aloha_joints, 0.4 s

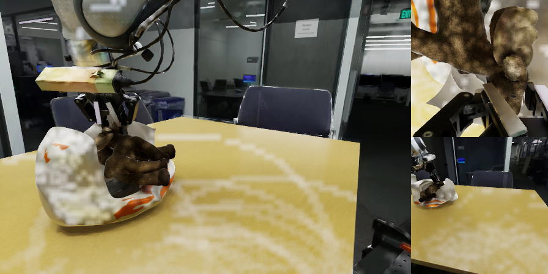R joints 30 32 12 -85 -30 118 95, 604 399 128, 26 -22 -94, 66 76 0, 33. Camera 21 543 275, 80 -54 -26, -55 -83 3
[0.518, 0.567, 0.213, -1.482, -0.521, 2.058, 1.666, 0.39]

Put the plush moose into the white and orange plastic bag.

[0.533, 0.602, 0.205, -1.456, -0.543, 2.080, 1.705, 0.00]
